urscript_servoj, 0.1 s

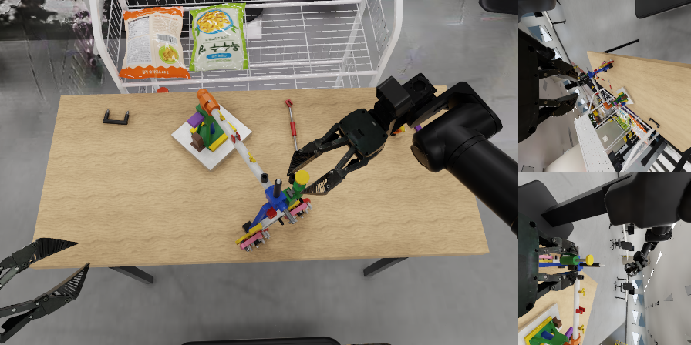R joints -56 -39 76 -62 -54 -22 92, 403 -67 205, -50 83 -26, 85 52 3, 35. L joints 96 41 67 -143 -149 21 36, 264 260 301, 59 -70 -40, 79 41 45, 30. Camera 157 10 846, 38 -2 -92, -3 -100 0
servoj([-0.9834, -0.6728, 1.3329, -1.0838, -0.9494, -0.3917, 1.5992]) # right
rq_move(161) # right
servoj([1.6767, 0.7129, 1.1688, -2.4893, -2.5934, 0.3700, 0.6227]) # left
rq_move(173) # left

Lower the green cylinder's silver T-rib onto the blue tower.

servoj([-0.9743, -0.6597, 1.3355, -1.0581, -0.9445, -0.4059, 1.6024]) # right
rq_move(255) # right
